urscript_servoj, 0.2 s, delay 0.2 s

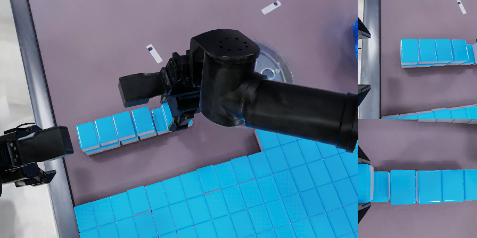R joints -47 -10 75 -65 7 43 55, 466 0 61, 0 24 -97, 100 3 0, 51. L joints -31 60 -61 -104 -3 29 -45, 428 259 110, 23 -29 -93, -97 -1 -24, 66. Camera 158 64 925, 32 -8 -94, -25 -97 0
servoj([-0.8274, -0.1730, 1.3023, -1.1353, 0.1246, 0.7559, 0.9648]) # right
rq_move(133) # right
servoj([-0.5351, 1.0480, -1.0564, -1.8184, -0.0596, 0.5028, -0.7881]) # left
rq_move(98) # left

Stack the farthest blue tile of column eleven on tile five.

servoj([-0.8443, -0.0643, 1.3077, -0.9594, 0.1253, 0.6904, 0.9452]) # right
rq_move(164) # right
rq_move(97) # left
